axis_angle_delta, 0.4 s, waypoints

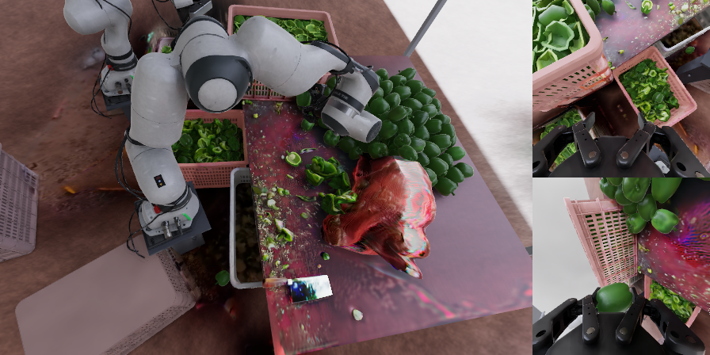R 582 -265 637, -3 91 -42, -34 -40 -85, 66. L 322 190 620, 14 -21 -97, -82 -58 0, 89. Camera 68 -814 1302, 29 38 -88, 88 -46 9

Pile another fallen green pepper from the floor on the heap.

right position: 16.8 -2.2 2.7; rotation: -0.84 -0.43 -0.34 25.3; gripper: 2.7
left position: 0.0 0.0 0.1; rotation: -0.04 -0.14 -0.99 0.6; gripper: 8.9
